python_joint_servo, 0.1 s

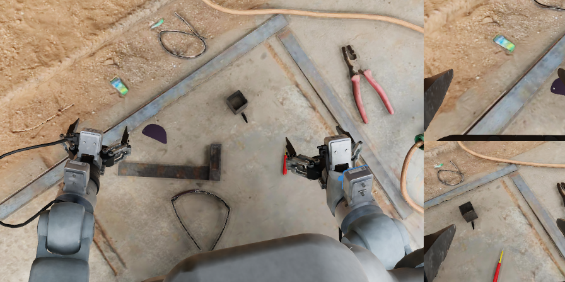R joints -113 76 27 124 16 -21 6, 293 -204 209, 76 9 -65, 4 -100 -9, 101. L joints 85 -69 -22 -93 -8 14 8, 414 203 92, 74 -24 -62, -34 -94 -4, 100. Camera 109 27 1451, 16 -3 -99, -19 -98 0
right.servo_j([-1.974, 1.325, 0.475, 2.172, 0.284, -0.370, 0.111])
right.gripper.move(0.101)
left.servo_j([1.490, -1.208, -0.377, -1.615, -0.140, 0.245, 0.144])
left.gripper.move(0.100)

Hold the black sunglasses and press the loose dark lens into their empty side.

right.servo_j([-1.935, 1.329, 0.437, 2.202, 0.415, -0.445, 0.234])
left.servo_j([1.441, -1.115, -0.333, -1.597, -0.116, 0.254, 0.261])
left.gripper.move(0.091)
